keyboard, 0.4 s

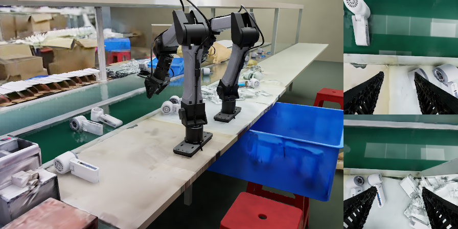R 95 273 1542, -49 83 27, 49 1 87, 92. L -83 354 1308, -34 92 21, 51 -1 86, 65. Camera 460, 0 33 95, 100 0 0

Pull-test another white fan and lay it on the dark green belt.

L> d46 f2 w11 q1 x6
